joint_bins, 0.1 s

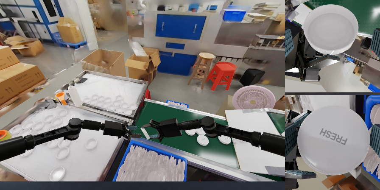R joints -35 46 -82 142 31 10, 496 -16 198, 15 85 -50, -30 -44 -84, 80. L joints 34 44 -80 27 -39 74, 487 29 215, 10 -90 -42, 83 31 -46, 84. Torso joints 324. Base. Camera 107 0 838, 76 1 -65, 0 -100 -1

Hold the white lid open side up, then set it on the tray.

128 128 128 128 128 128 209 128 129 128 128 129 128 255 128 128 128 128
